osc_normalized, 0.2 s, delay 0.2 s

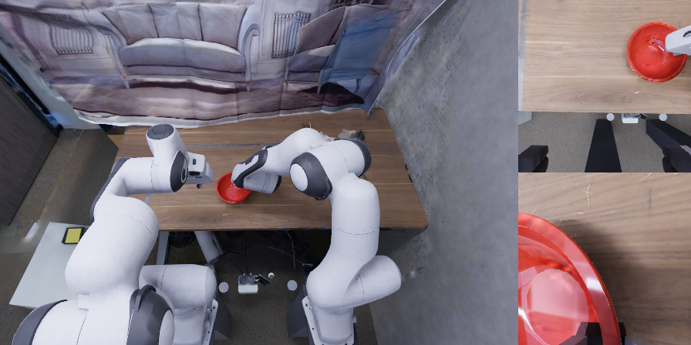R 483 34 41, 0 34 -94, 1 -94 -34, 4. L 334 249 314, 2 -1 -100, 1 -100 1, 78. Camera -163 11 1124, 56 -2 -83, -3 -100 0

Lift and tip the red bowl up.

[-0.004, 0.003, 0.059, 0.042, 0.000, 0.000, 1.00, 0.100, 0.027, -0.059, -0.163, 0.026, 0.001, 0.28]
